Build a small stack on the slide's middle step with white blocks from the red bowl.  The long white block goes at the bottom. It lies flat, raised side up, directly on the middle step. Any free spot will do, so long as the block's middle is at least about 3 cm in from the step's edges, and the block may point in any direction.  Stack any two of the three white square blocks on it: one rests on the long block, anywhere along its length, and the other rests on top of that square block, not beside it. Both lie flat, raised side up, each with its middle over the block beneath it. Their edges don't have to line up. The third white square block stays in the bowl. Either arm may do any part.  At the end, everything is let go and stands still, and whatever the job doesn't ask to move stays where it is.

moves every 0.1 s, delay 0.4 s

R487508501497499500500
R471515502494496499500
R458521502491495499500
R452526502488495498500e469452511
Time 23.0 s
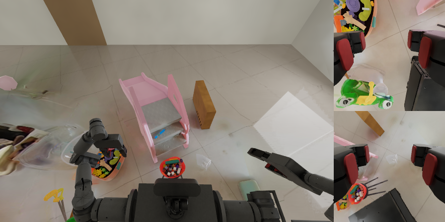C551 R631710336501583556576536446106e672663243 L395775371498600501600502499106e359712340

R447528503488494498500e461447517
R447530502487494498500
R445531502487494498500
R446530502487494498500
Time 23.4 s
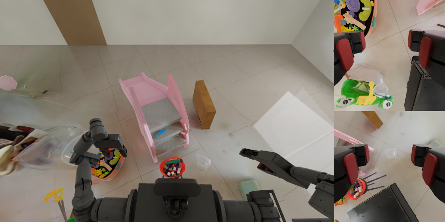C551 R619717337500588547578530445106e666651248 L395775371498600501600502499106e359712340

R445531501486494498500
R445532500486494499500
R446532500487494499500e444484556
R445531500487494499500e441492557
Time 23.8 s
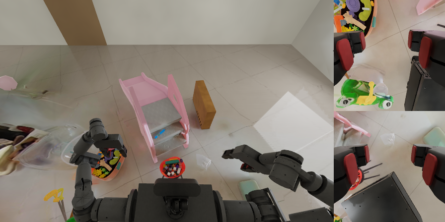C551 R597730340500596529582517446106e648631262 L395775371498600501600502499106e359712340

R445531500486494498500
R446530500486493498500
R446530499487494498500
R445530498488495499500
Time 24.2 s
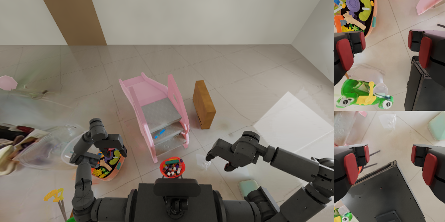C551 R575742342500599510586505450106e627623287 L395775371498600501600502499106e359712340

R447529496489495499500
R448528495490495499500e441536531
R455522495493496500500e449530517
R461517492495497500500
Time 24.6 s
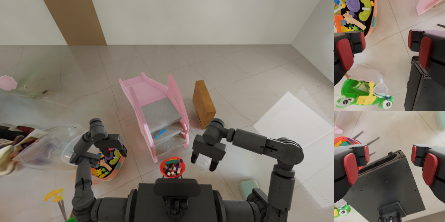C551 R553755344502600491590494456106e603629312 L395775371498600501600502499106e359712340

R473514494497498500500
R480513496498499501500
R489513496
R495512497
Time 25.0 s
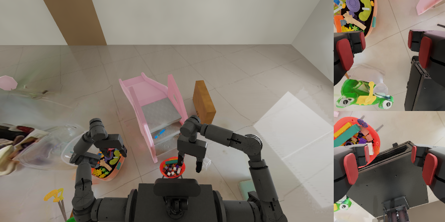C551 R533765344504598479592488462106e582642325 L395775371498600501600502499106e359712340

R497507498
R497504497
R497501497
R497499498
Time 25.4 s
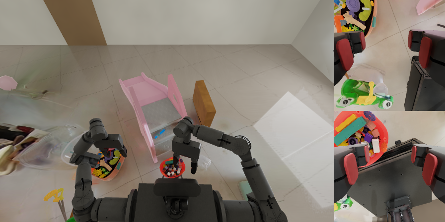C551 R527771343504597477592488463106e575648328 L395775371498600501600502499106e359712340

R497499498
R497499498
R498499497
R498499498
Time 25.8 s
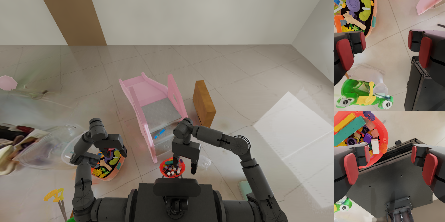C551 R527773343504597477592488463106e575649328 L395775371498600501600502499106e359712340

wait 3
R500505500499499499500
R500511500
R500513498
R501512500
R500511500
R500509500
R500505500
hold
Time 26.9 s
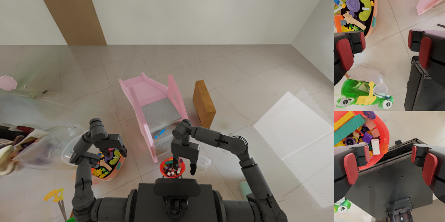C551 R526776343504597476592487464106e574651329 L395775371498600501600502499106e359712340

hold
hold
hold
R500502500
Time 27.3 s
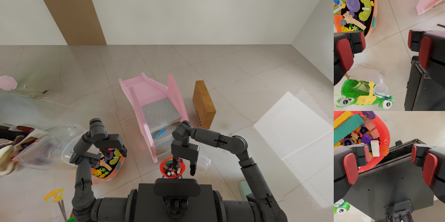C551 R526779343504597476592487464106e574652330 L395775371498600501600502499106e359712340

R500503500
R500502500501501501500
R500502500e506499502
R500502500
R500502500
R500503500
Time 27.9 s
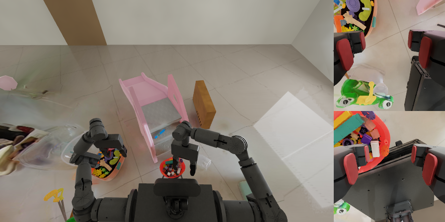C551 R526781343504597476592487464106e574653330 L395775371498600501600502499106e359712340

hold
hold
R500502500
R500503500
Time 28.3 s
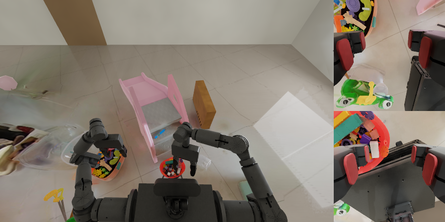C551 R527781343504597477592488464106e575652331 L395775371498600501600502499106e359712340

R500502500
hold
R500501500
R500502500
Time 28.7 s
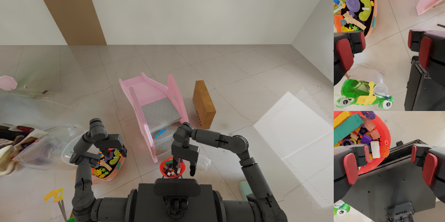C551 R526782343503597477592488464106e575652331 L395775371498600501600502499106e359712340

R500503500
R500503500
R500500500
R500500500
R500500500
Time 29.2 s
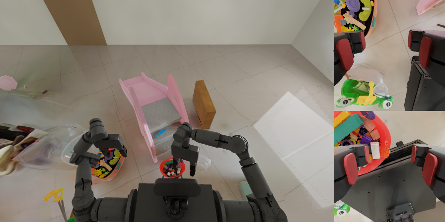C551 R526783343503597477592488463106e575653331 L395775371498600501600502499106e359712340

R500499500
R500498500
R500498500
hold
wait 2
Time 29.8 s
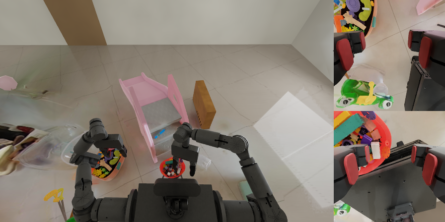C551 R526783343503597477592488463106e575653331 L395775371498600501600502499106e359712340

R500501499
R500502499
R500501502
R501501506
R502501507
R502501508
R501501508
R501500507
R501500503
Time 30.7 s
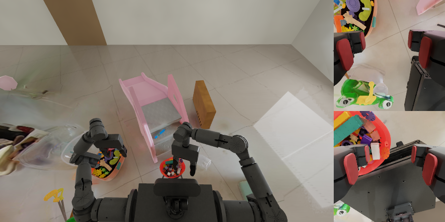C551 R527783344503597477592488464106e575654332 L395775371498600501600502499106e359712340

hold
R500496500
R500491500
R500485500
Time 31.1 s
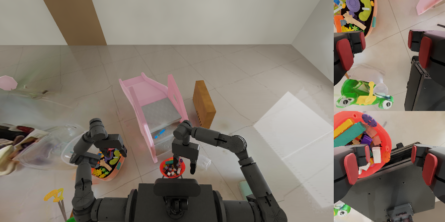C551 R527783347503597477592488464106e575655333 L395775371498600501600502499106e359712340

R500481500
R493485492498509501500
R485490484496519502500
R481494480496524503500
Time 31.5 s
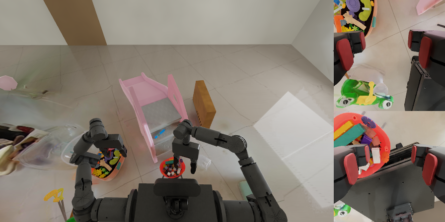C551 R528782347504597477592487464106e575655332 L395775371498600501600502499106e359712340

R480497478496526503500
R482498481496524503500
R484499484497520503500e522492501
R490505491498512502500e517500506
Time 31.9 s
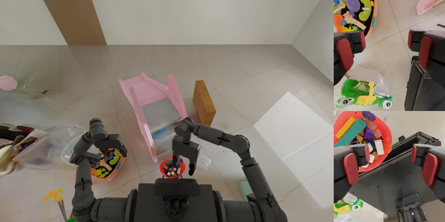C551 R523775343497596473584488447106e578651331 L395775371498600501600502499106e359712340

R497510496499504500500
R499508500
R500504500
R500502499e506503504
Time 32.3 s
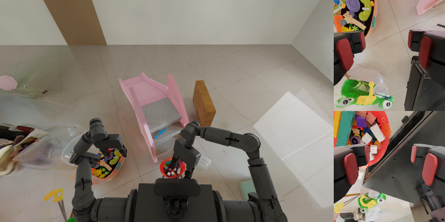C551 R516775335485595471564487424106e585646330 L395775371498600501600502499106e359712340

Re506502504
hold
hold
hold
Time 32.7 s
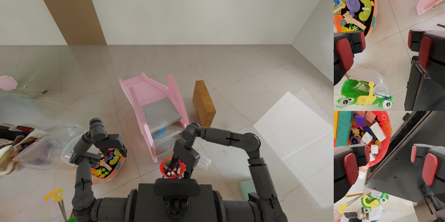C551 R516777335484595472562487422106e586647331 L395775371498600501600502499106e359712340

R503505499
R506510498500500501500
R504511499
R501510501
R500508500
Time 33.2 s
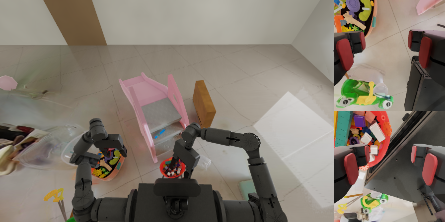C551 R516778335484595472562487423106e587648332 L395775371498600501600502499106e359712340

R500506500
R500503500
hold
hold
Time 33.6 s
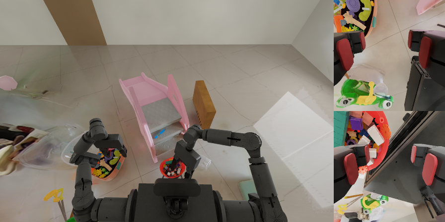C551 R517781335483594472562488422106e589648333 L395775371498600501600502499106e359712340

hold
R497500502
R493500504501500499500
R490500505
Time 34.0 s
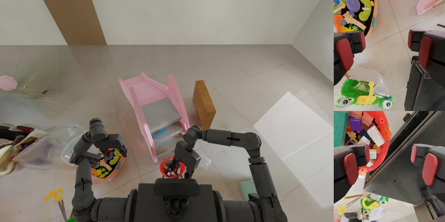C551 R517783335483594472562488422106e588649333 L395775371498600501600502499106e359712340

R488500506
R487500507
R486500508
R487501508
R488501506
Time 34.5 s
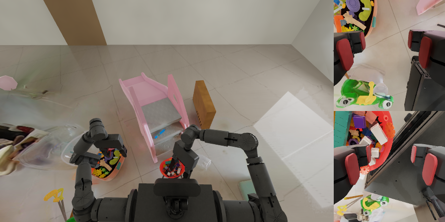C551 R514783336484595472562488422106e585650333 L395775371498600501600502499106e359712340

R491500505
R494500504
R497501502
hold
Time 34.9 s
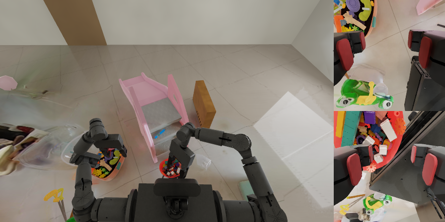C551 R508782340484595472562488422104e580654334 L395775371498600501600502499106e359712340

R500495500
R500490500
R500486501500499500500
R500484500
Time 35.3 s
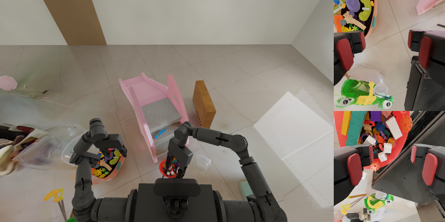C551 R506782341483595472562488422104e577656334 L395775371498600501600502499106e359712340

R497487504504490503500
R494491507508481506500
R493494509510478506500
R493498508510478506500e498489491
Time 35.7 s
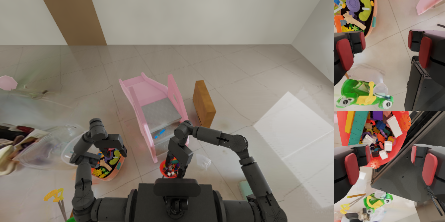C551 R507779341484595472562487423106e577655334 L395775371498600501600502499106e359712340

R493499509510479506500e500489491
R492499509510479506500
R495504506506486504500
R498509503502495501500
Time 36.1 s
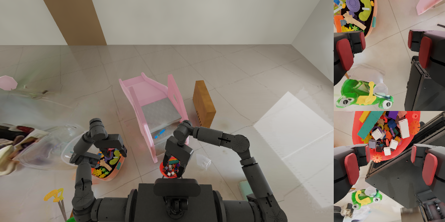C551 R504775343484596477578498438106e578652332 L395775371498600501600502499106e359712340

R500508501
R501504501
Re497496496
Re497496495
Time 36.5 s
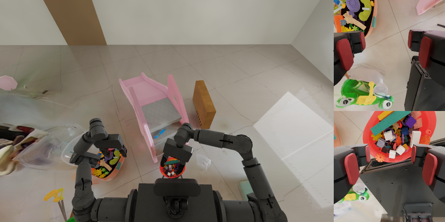C551 R501776346482597485592512463106e578649330 L395775371498600501600502499106e359712340

hold
hold
hold
hold
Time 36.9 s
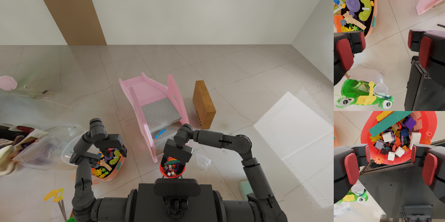C551 R502778347482597485593511464106e578649330 L395775371498600501600502499106e359712340

hold
R500503500
R501506499
R501507499
R500507500
R500504500
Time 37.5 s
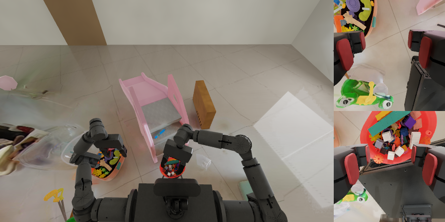C551 R502778346482597485593511464106e577649329 L395775371498600501600502499106e359712340

R500502500
hold
hold
hold
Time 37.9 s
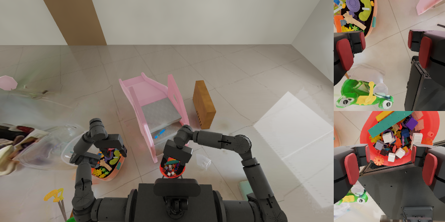C551 R502780347482597486592512464106e577650330 L395775371498600501600502499106e359712340

hold
R500501500
R500502501
R500502500
R500502500
R500502500
R500503500
R500503500
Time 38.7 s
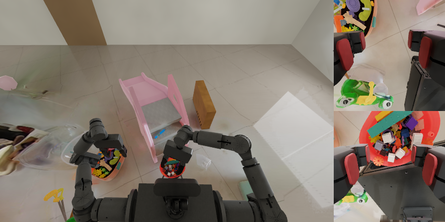C551 R502781347482597485592512464106e577650330 L395775371498600501600502499106e359712340

R500502500
hold
R500502500
R500503500
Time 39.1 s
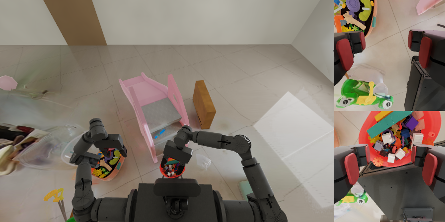C551 R502782347482597485592512464106e577650330 L395775371498600501600502499106e359712340

R500502500
hold
hold
R500499500
R500498500
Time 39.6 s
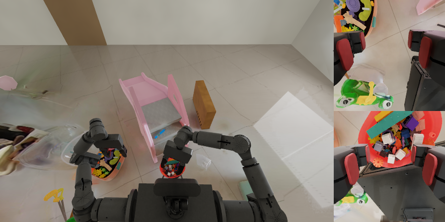C551 R502783347482597485592512463106e577651330 L395775371498600501600502499106e359712340

R500498500
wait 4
R501501499
hold
R497500502
R493500504
R491500505
R490501505
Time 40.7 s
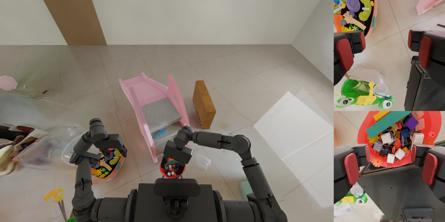C551 R502783346482597485592512464106e577651330 L395775371498600501600502499106e359712340

R491501504
R493500503
R497500502
hold
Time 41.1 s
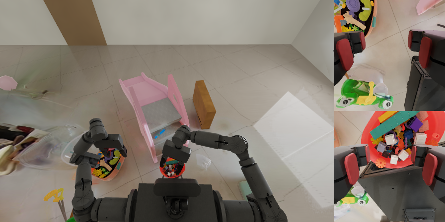C551 R499783348482597485592512464106e574653331 L395775371498600501600502499106e359712340

R500496500
R500490500
R502487499
R503485499499500500500
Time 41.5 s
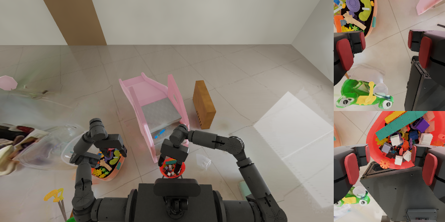C551 R497783349482597485592511464106e572655331 L395775371498600501600502499106e359712340

R513490499495500499500
R523496499493500497500
R527499499492500496500e499512507
R528500497491500496500
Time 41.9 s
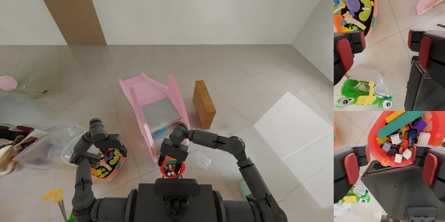C551 R497780349482597485593511464106e572654330 L395775371498600501600502499106e359712340

R522500499493500498500
R518502498494499498500
R511506499497500499500
R504511500e498503500
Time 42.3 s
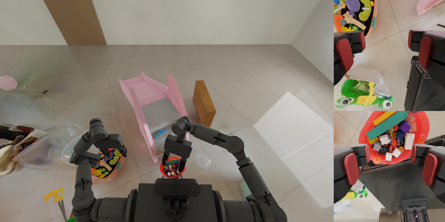C551 R505776349485596477593505463106e573656333 L395775371498600501600502499106e359712340

R500508501e495501498
R499504499
hold
hold
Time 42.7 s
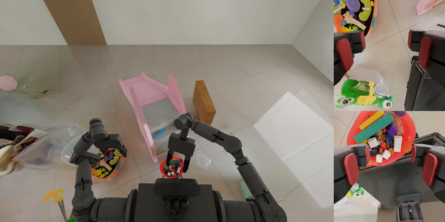C551 R512777349488594469593500463106e573662336 L395775371498600501600502499106e359712340

hold
hold
R502492499
R504484498500500499500
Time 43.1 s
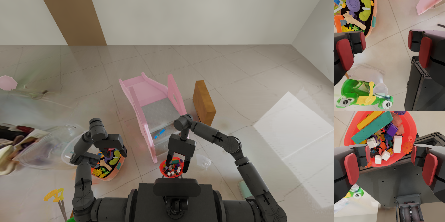C551 R512780348488594468593500463106e573661335 L395775371498600501600502499106e359712340

R514488491502500495500
R524495484503500493500
R527497483504500493500
R529499481504500492500
R523498487504501493500
R519499488503500494500e509489495
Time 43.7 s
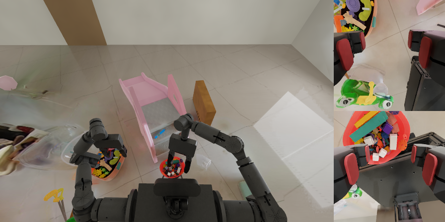C551 R516775345492595470593496463106e573656332 L395775371498600501600502499106e359712340

R510504493502500497500e509498503
R504510499
R501508500
R501504500
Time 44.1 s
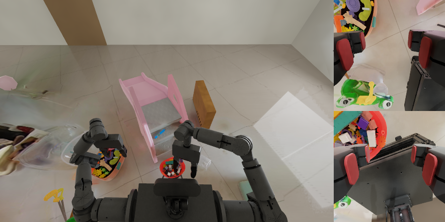C551 R526775338502597474592488463106e576647327 L395775371498600501600502499106e359712340

R500502500
hold
hold
hold
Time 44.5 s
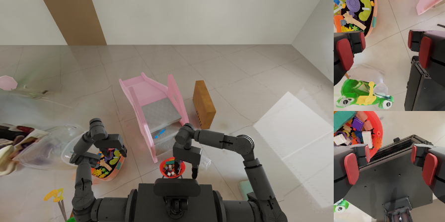C551 R529777337504597476592487463106e578647328 L395775371498600501600502499106e359712340

R505505499
R509511498
R505511499
R501509500
R500508500
R500506500
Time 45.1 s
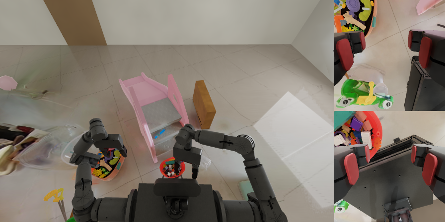C551 R530779336504597476592487463106e579647328 L395775371498600501600502499106e359712340

R500503500
Re504502503
Re504502503
hold
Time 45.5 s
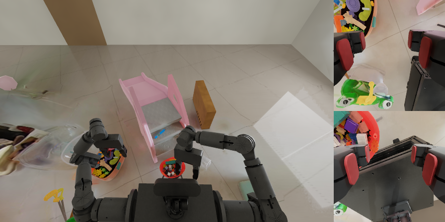C551 R531783336504597476592487462106e579648329 L395775371498600501600502499106e359712340

hold
hold
R500500500
R500499501
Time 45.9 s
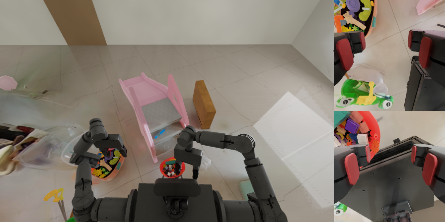C551 R530783337503597476592488463106e580648330 L395775371498600501600502499106e359712340

R497499501
R495500501
R494501501
R493501501
R494500501
R494500500
R494500501
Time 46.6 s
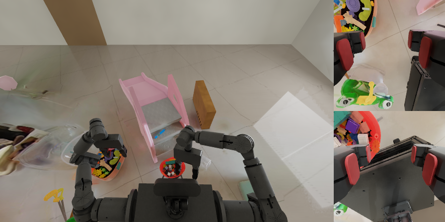C551 R530783337504597476592487462106e579649330 L395775371498600501600502499106e359712340

R495501503e500503503
R495501503e500503503
R495500503
R497500501
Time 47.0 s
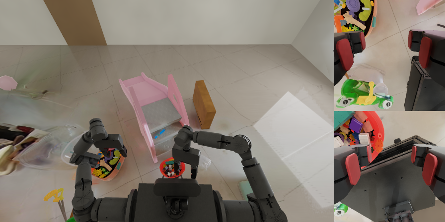C551 R528783337504597476592487462106e577650330 L395775371498600501600502499106e359712340

hold
R500495500
R500490500
R499487500500501501500
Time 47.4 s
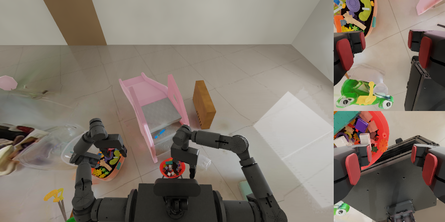C551 R525783338504597476592487462106e576652331 L395775371498600501600502499106e359712340

R498485502
R490490508498500504500
R483495513497500507500
R481497514496501508500
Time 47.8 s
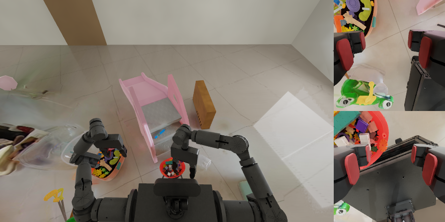C551 R525781338504597476592487462106e576652331 L395775371498600501600502499106e359712340

R480498515495501508500
R483501513496500506500e492515506
R487502512498501505500e491510502
R492505506499500503500
